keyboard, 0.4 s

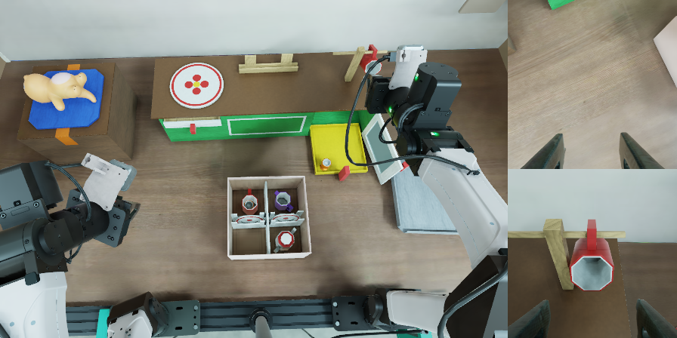R 281 552 417, -3 45 89, 100 0 3, 50. L -238 560 138, 19 87 47, 93 0 -37, 34. Camera 791, 0 94 35, 100 0 0

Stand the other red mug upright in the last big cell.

R> d4 f14 w25 i1
